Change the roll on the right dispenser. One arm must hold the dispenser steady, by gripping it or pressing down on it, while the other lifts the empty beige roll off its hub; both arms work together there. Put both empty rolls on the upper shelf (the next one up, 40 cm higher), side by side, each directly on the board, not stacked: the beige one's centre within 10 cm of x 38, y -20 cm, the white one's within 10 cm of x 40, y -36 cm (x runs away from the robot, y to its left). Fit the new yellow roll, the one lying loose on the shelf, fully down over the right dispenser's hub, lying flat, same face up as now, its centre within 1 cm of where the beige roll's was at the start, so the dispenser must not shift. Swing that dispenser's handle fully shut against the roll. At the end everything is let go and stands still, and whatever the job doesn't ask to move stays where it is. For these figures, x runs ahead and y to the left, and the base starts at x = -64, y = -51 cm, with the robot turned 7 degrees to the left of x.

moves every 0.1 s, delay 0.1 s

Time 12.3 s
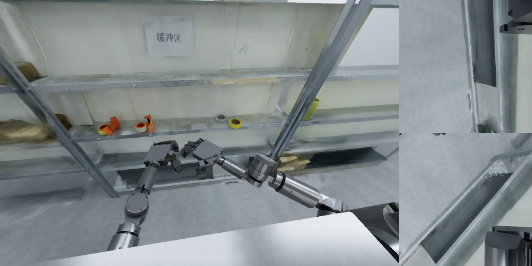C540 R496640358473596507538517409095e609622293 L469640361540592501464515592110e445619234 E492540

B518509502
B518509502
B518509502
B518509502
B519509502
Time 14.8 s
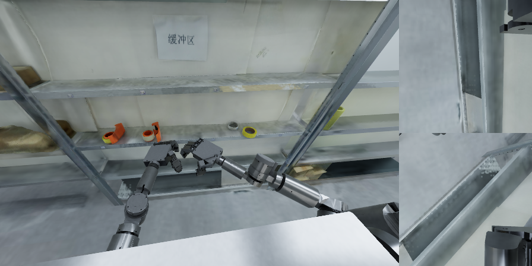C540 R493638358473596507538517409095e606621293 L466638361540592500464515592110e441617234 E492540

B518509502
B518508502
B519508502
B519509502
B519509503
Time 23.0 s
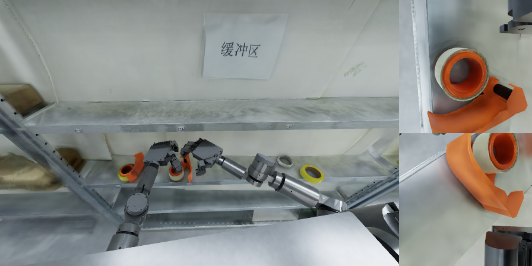C540 R499640358473596506540517410095e612622295 L472640360540591501462515591110e449619233 E492540

R500503506502501497500 L498508500
R499503506502500497500 L497507500
R499506510502500495500 L497511499
R500503507501500497500 L498508500
R499503507501501497500 L498507500
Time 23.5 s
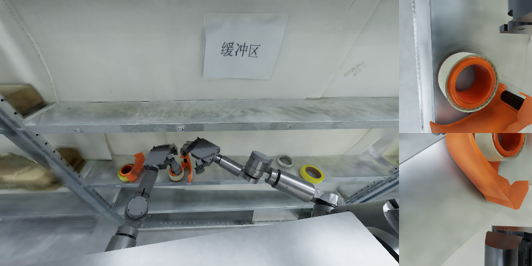C540 R496645357480597510538517409095e607622291 L468648355540591500464516592110e438625229 E492540

R499505510502501495500 L498510500
R500503506502500497500 L498507500
R500503507502500497500 L498508500
R499505510502501495500 L499511500
R499503507501501497500 L499507500
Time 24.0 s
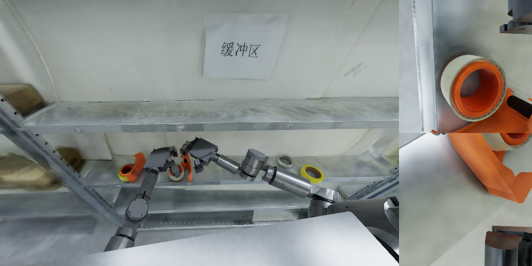C540 R496647361487598513539517409095e605619294 L468653355541591500464516592110e434627230 E492540

R499503506501500498500 L499507500
R500504507502500496500 L500509500
R500503506502501497500 L500508500
R499504505501501498500e494502498 L500507500
R499504504 L499507500
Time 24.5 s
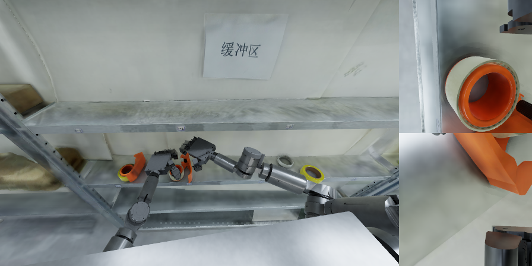C540 R496649365494598517539518410095e603618296 L468658355541591500464516592110e429629231 E492540

R499504501500500499500 L499507500
R500504501 L500506500
R500504501 L500505500
R500503501 L500505500
R500503501 L500504500
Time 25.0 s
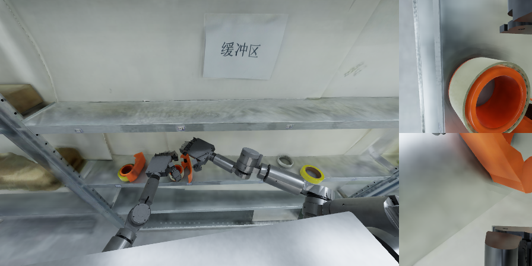C540 R496651366495598517539518410095e601618295 L468661355541591500464516592110e426630233 E492540

R500503501500500499500 L499504500
R500502501 L499503500
R500502500 L500503501
L500502501
R500501500 L500502500
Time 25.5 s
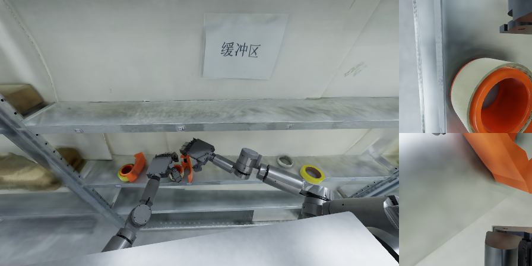C540 R496653366496598517539517410095e601619295 L468663355541591500464516592110e424630234 E492540

R500502501 L500502500
R500502501500500499500 L500502500
L499502500
R500501500e497503495 L499502500
R500501500e497504495 L500502500
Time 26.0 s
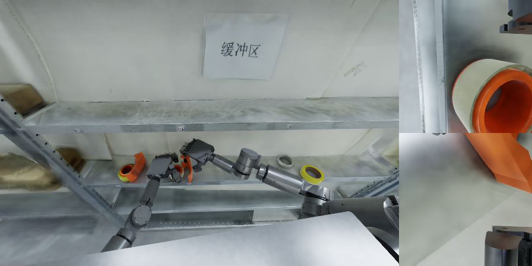C540 R496654367497598518539518410095e600619295 L468665355541591500464516592110e423630234 E492540

R499502499
L500502500
R500501500501500499500 L500502500
R500502500 L499502500
L500502500
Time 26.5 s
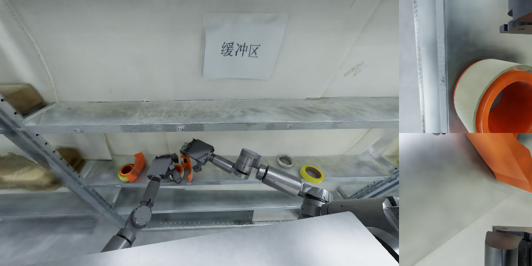C540 R495654367497598518539518410095e599620294 L468666355541591500464516592110e422630235 E492540

R500502500
hold
hold
hold
hold
L500500500500500500461
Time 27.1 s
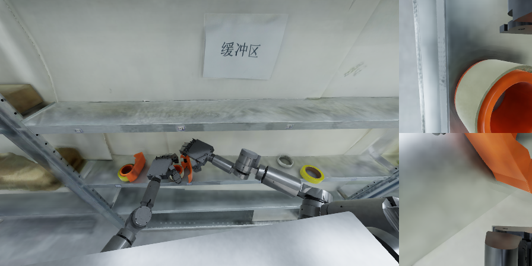C540 R495654367497598519539518410095e599620293 L468666355541591500464516592110e422630235 E492540

L500501500500500500461
hold
hold
hold
hold
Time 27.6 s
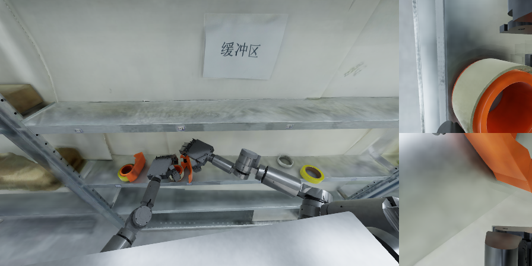C540 R495654367497598518539518410095e599620293 L468666355541591500464516592074e422630235 E492540

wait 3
L500495500
L500491500
L500488500
L500487500
L501487500
L501487500
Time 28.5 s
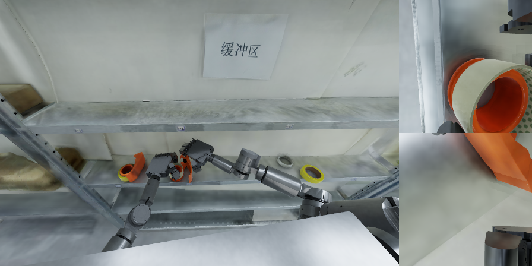C540 R495654367497598518539518410095e599620293 L468661355540592500464515592074e425630233 E492540

L501487500
L501487499
L500487499
L500487500
L500487499
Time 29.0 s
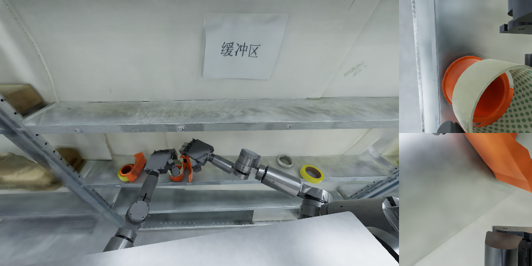C540 R495654367497598518539518410095e599620293 L468654355540592500464515592074e431628230 E492540

L500487497
L500493498
L499494497
L498491496
L499493498
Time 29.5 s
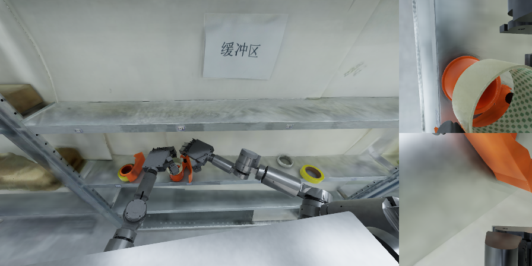C540 R495654367497598518539518410095e599620294 L467649354540591500464515592074e437626228 E492540

R500494500 L499492497
R500489500 L498489496
R501488497499500502507 L498489496
R501486495498500504507 L499489496
R501491496499500503500 L499492497
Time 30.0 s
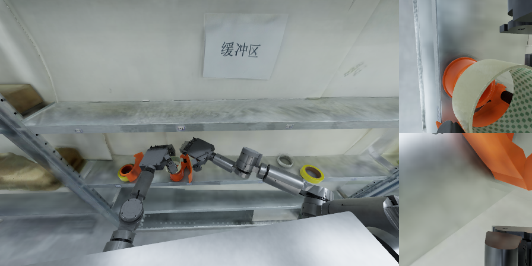C540 R496651366496598517539518410098e601619295 L466644352540591500464515592074e441623225 E492540

R501495498500499502508 L500497499
R501497498499499501508
R500497499
R499496499500500501500
R500497499
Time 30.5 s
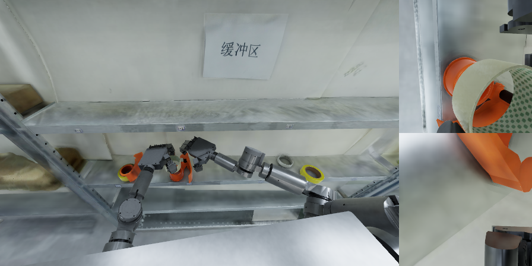C540 R496649365493598516539517410106e603619295 L466642351541591500464515592074e443622225 E492540

R500497498500500501500
R500497499
R500497499500500501500
R500497499499500502500
R500497499
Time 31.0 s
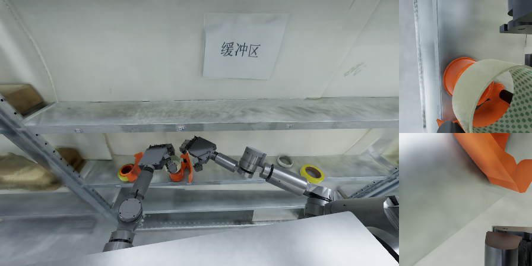C540 R496648364491598516539518409106e603619295 L466642351541591500464515592074e443622225 E492540

R500496499
R500497499
R500497499500499501500
R500498499
hold
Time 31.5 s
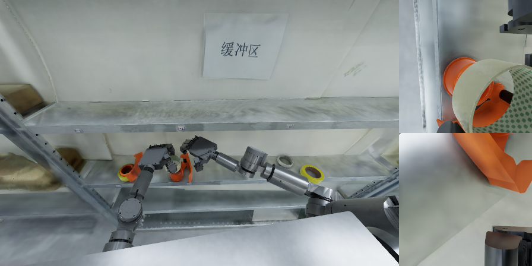C540 R497647364490598515539517409106e604619294 L466642351541591500464515592074e443622225 E492540

hold
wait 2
L500500499500501499500e499500500
L499499497500503498500e494504499
L499496495501507495500e486509499
L498493491502511495500e479512499
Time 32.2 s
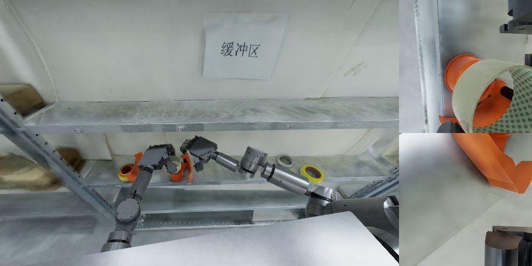C540 R496647363490598515539518410106e604619294 L466642350543590499468517593074e441624224 E492540

L500486487503514493500e473515499
L501481481505517493500e468515499
L503474475506520493500e464515499
L504469467507522495500e461514501
L504467460508524497500e460511501
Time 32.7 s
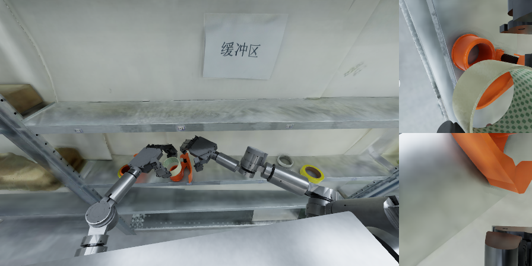C540 R496647363490598515539518410106e604619295 L467632340553584490500511599074e425631224 E492540

L505468453508525499500e460509502
L504471450508525500500e463506502
L503476450507523501500e467503502
L502482454506520502500e472502501
L500489464505515502500e479500501
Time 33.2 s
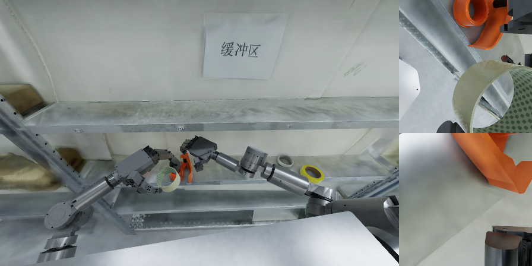C540 R496647363490598515539518410106e604619295 L469618315547585478543499590074e407635225 E492540

L499493478504509501500e487500500
L500496492502504501500e495500500
L500498498
hold
L500498499
